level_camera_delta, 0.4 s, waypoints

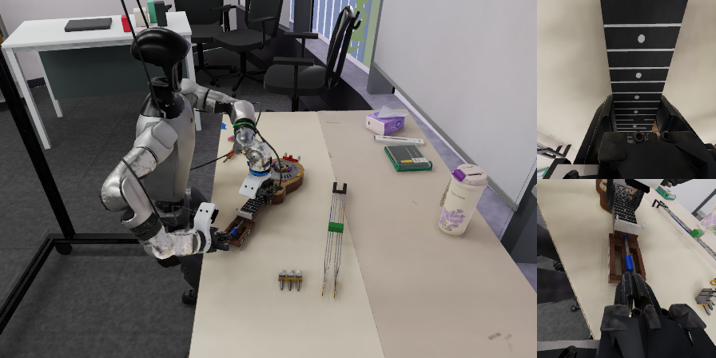R -108 730 742, 57 51 64, 82 -29 -50, 3. L -25 742 903, 0 100 -1, -90 0 44, 44. Camera 768, 0 59 81, 100 0 0

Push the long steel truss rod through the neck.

R512499525501498499499 L500500500500500500485
